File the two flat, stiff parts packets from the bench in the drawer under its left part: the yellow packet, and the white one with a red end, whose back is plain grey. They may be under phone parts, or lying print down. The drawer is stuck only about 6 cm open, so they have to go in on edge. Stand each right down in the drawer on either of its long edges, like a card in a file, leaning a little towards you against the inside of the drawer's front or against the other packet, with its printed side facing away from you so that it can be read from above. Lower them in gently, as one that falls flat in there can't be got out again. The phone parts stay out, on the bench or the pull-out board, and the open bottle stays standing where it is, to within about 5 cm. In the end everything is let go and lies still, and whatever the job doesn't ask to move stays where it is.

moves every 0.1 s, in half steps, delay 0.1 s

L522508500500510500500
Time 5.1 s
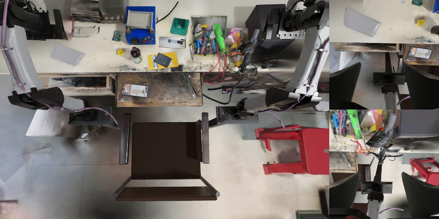C580 R613667356501587549600497502087 L391666356497589546600502502087

L547516500500520500500
L571524498500532500500
L582520497504538501500
L570512495506534501500
L570512495506534499500
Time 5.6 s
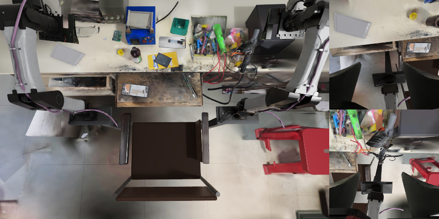C580 R613667356501587549600497502087 L402671356504590543599502486087

L576516494504536499500
L570514493504534499500
L574516494505536497500
L578516495505538497500
L572514494505536497500
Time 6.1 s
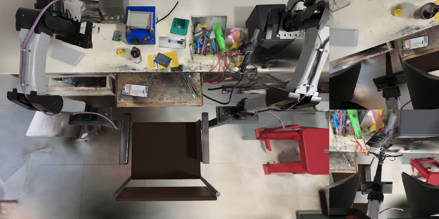C580 R613667356501587549600497502087 L416676355513590541593502464087

L574516494505536497500
L578520495505538497500
L572518494503536496500
L574522494500538498500
L582526497500540498500
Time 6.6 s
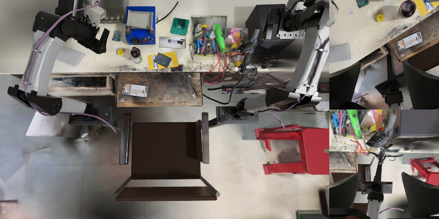C580 R613667356501587549600497502087 L430679354523589539583503444087

L575530498498538498500
L576532496496538497500
L582530497498540498500
L576528494498538498500
L578528495498538498500
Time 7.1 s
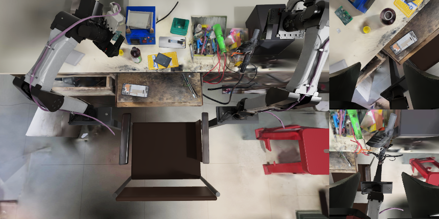C580 R613667356501587549600497502087 L445684354532589532567503426087

L582528495498540498500
L578524497498538498500
L581520499501540496500
L589512503505542493500
L583506502506538491500
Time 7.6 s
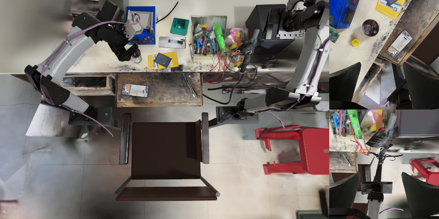C580 R613667356501587549600497502087 L459692353536591521549501413087

L583510500503540492500
L589510503503542492500
L584508504503540492500
L584516504503542492500
L586520508504544490500
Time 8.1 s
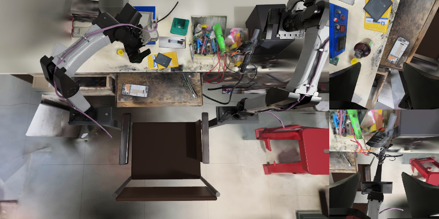C580 R613667356501587549600497502087 L473697353540591512527500404087

L574518506504540490500
L571526510502542490500
L574532518502546490500
L566526517502540490500
L558538516501542492500
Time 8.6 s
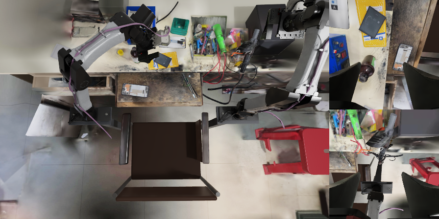C580 R613667356501587549600497502087 L485704356542591502505500400087

L558542520501546492500
L552538519501542492500
L549550520499544492500
L549552524499546492500
L546544526502542490500
